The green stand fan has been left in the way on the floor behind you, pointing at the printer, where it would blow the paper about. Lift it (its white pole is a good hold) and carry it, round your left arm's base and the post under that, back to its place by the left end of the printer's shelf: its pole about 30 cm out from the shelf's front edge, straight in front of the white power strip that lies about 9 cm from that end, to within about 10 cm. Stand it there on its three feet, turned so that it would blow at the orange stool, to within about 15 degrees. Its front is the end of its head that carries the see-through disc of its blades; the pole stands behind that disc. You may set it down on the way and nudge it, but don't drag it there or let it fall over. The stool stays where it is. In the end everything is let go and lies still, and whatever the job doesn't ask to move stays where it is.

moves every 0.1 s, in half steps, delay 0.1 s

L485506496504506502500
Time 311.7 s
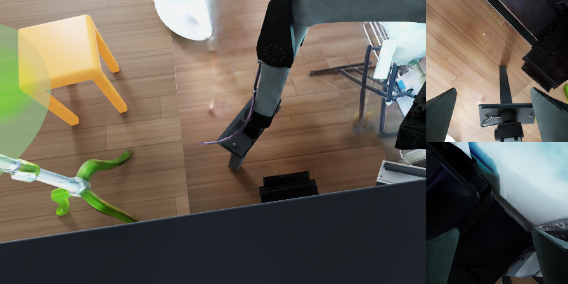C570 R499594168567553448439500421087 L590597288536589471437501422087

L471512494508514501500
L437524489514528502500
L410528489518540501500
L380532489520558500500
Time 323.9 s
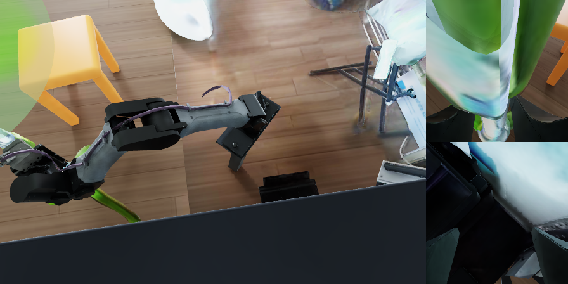C570 R499594168567553448439500420087 L372662301426514566567502574037

L571348612493516530490
L571344609492514533490
L570348608493512535490
L570358608495512534490
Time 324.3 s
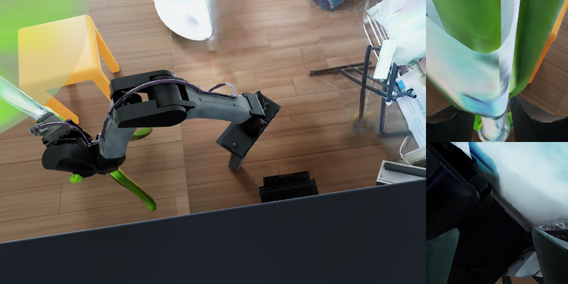C570 R499594168567553448439500420087 L387663321432515572572499569037

L570370608495510531490
L570382608499510528490
L573390608499510526490
L569394606502508526490
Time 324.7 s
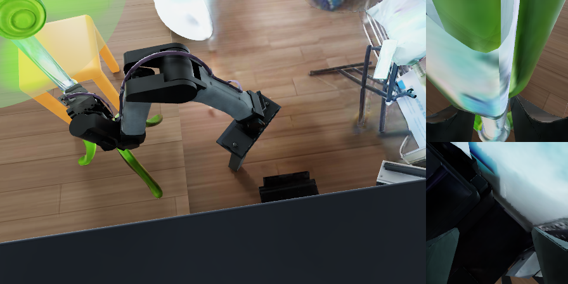C570 R499594168567553448439500420087 L401661340436514576577502564037

L566398603502506526490
L555410591505506526490
L545424581505504526490
L532448563505500526490
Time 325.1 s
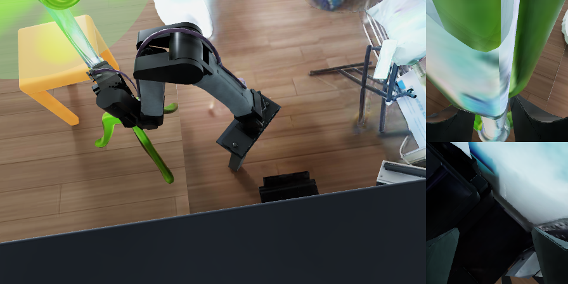C570 R499594168567553448439500420087 L415662359442514580581501558037

L523472551505498524490
L505496531504496522490
L498522517504494515490
L494522502503494510490
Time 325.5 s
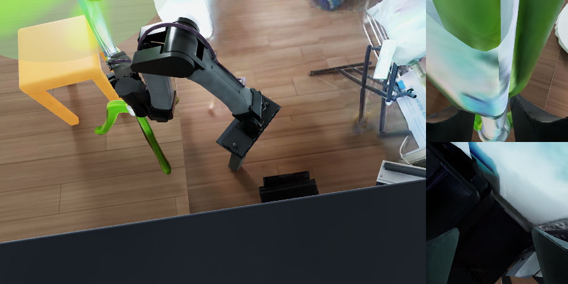C570 R499594168567553448439500420087 L421666369444509582583506556037

L490510497503494510490
L489488496503496510490
L488472497503496510490
L488470497503496510490
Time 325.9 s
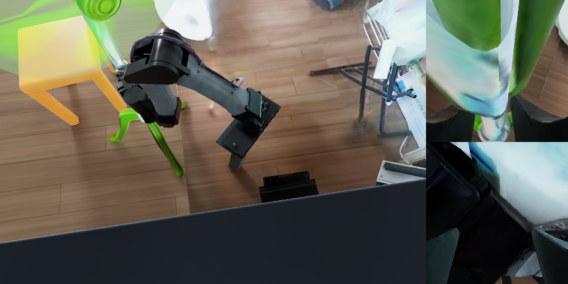C570 R499594168567553448439500420087 L423679368443515581582500558037

L492478496502496506490
L501494494501496502490
L505500494500496497490
L504494495
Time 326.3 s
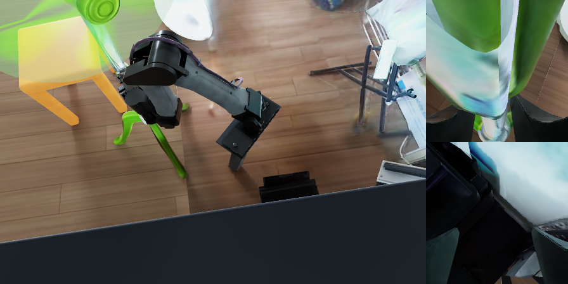C570 R499594168567553448439500420087 L424681368442517580581499559037

L504492495
L504492495
L504492495
L504492495
L504492495
L504492495
L505492496
L505492496
L503492498
L500492497
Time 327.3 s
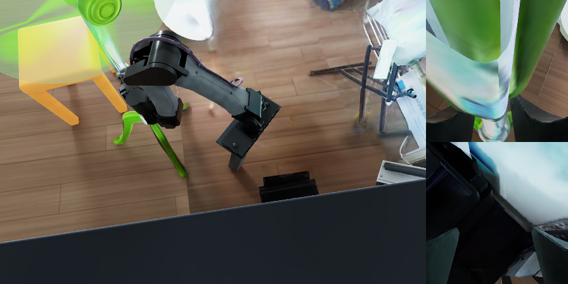C570 R499594168567553448439500420087 L424681367442517579581499559037

L500492497
L499492498
L500492500
L500492500503498500540
L499492498503498500540
L499492498502498499540
L502496499500498500513
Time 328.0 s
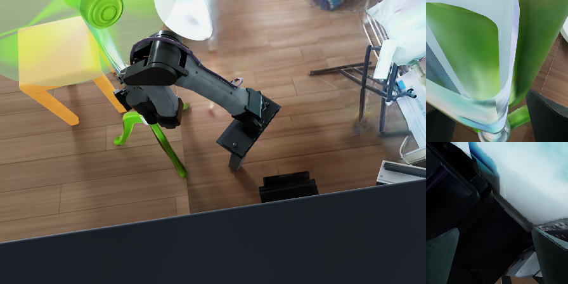C570 R499594168567553448439500420087 L424681367441516579580499560076

L502496499500498500509
L500496497
L500494497
L499494498
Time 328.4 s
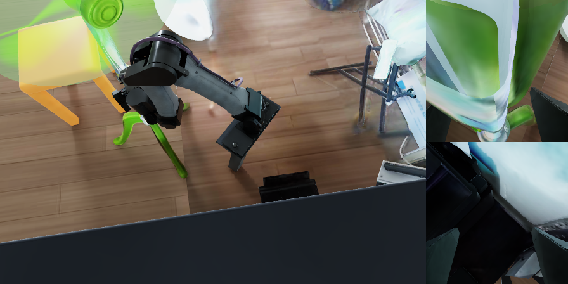C570 R499594168567553448439500420087 L424681367441516579580499560086

L499494498
L508492487
L517490475499498498500
L529478456496496495500
L534462442494494495500
L546442421498496484500
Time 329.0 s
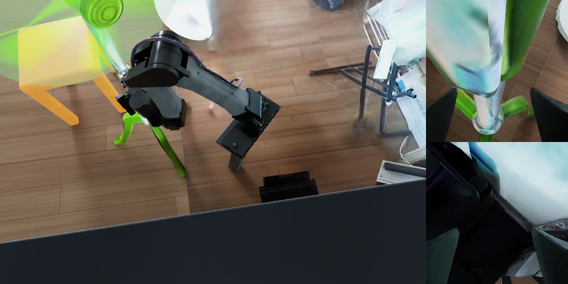C570 R499594168567553448439500420087 L428683365441520578579494561086

L557434408504500472500
L572424392519494459500
L579416389528490454500
L589412389533478451500
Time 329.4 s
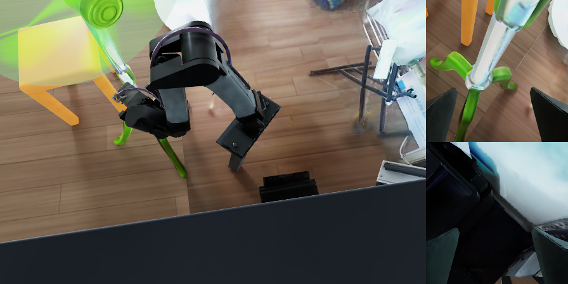C570 R499594168567553448439500420087 L440676346443536574566467568086

L589408392532470456500
L581402390524462465500
L571402388514456472500
L567404383497454482500
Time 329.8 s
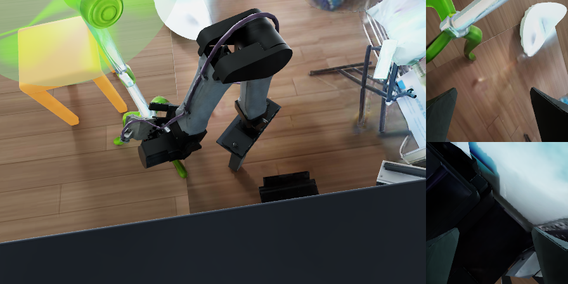C570 R499594168567553448439500420087 L460665329444546569525430567086

L572410379486454485500
L581420378472456486500
L591428378461460484500
L603432381451466484500
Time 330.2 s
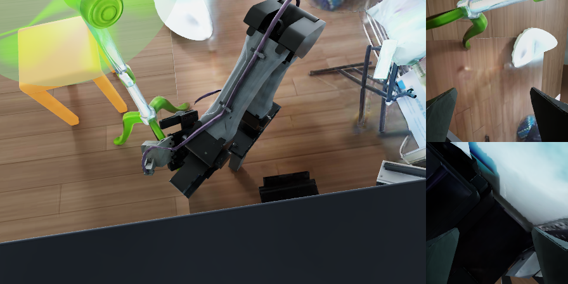C570 R499594168567553448439500420087 L476650312435556551490426567086

L613436384447468482500
L622440389445470479500
L631442395445470476500
L643446404449464475500
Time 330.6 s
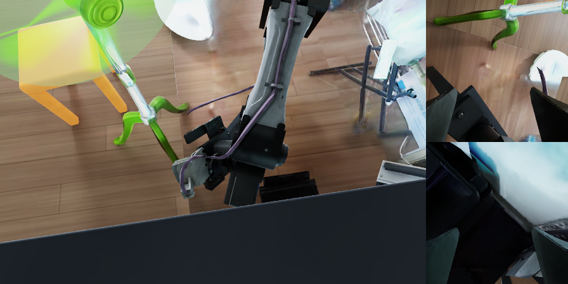C570 R499594168567553448439500420087 L492639297433569527467440572086

L650450414454460475500
L659456432458454474500
L663458449461450474500
L666468482474438475500
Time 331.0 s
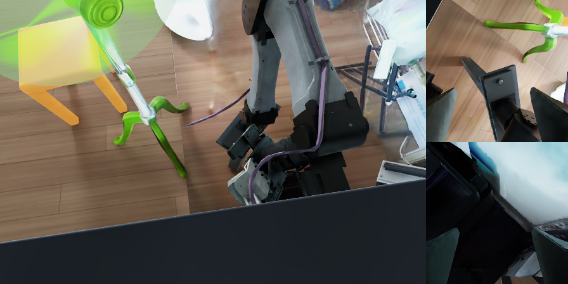C570 R499594168567553448439500420087 L519631282441580488435462566086

L664474506484430475500
L647484538499422481500
L632488557509416486500
L610494575517412492500
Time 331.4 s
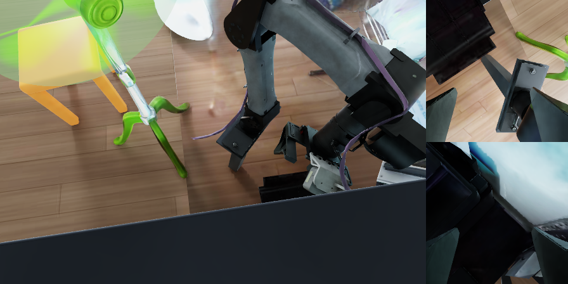C570 R499594168567553448439500420087 L546629283462584461409473531086

L598494585523408498500
L583496595525404504500
L575498601528402507500
L561502609527400513500
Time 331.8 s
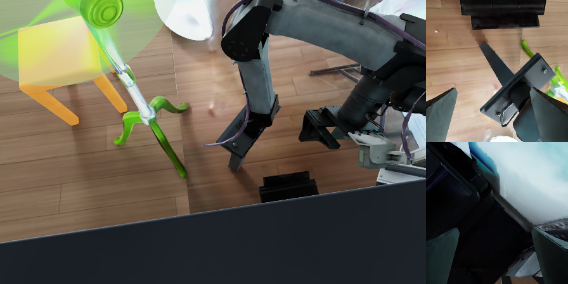C570 R499594168567553448439500420087 L562630298485589457406473478086

L550502615528400514500
L534502619526400518500
L523502622527400520500
L506504625525400521500
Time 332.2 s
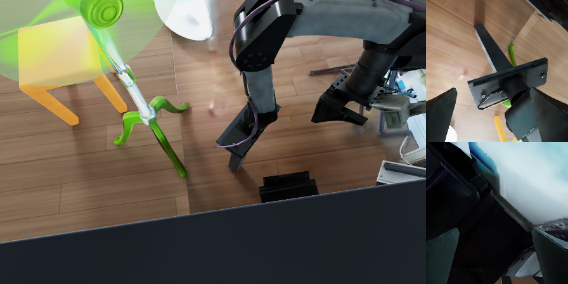C570 R499594168567553448439500420087 L570631317497594466435472429086

L491504626525400524500
L472504627523400528500
L460506627523400531500
L437508626523402535500
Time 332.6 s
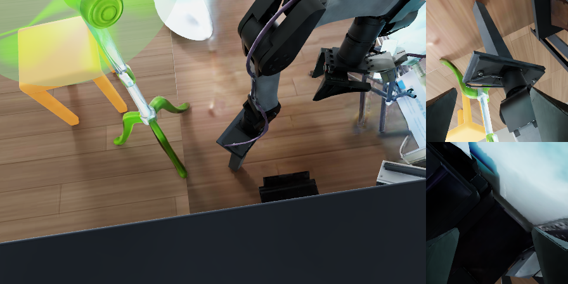C570 R499594168567553448439500420087 L567634337500597476487476404086

L418510625523404538500
L395512620519412543500
L377514616517420547500
L362518602511438549500
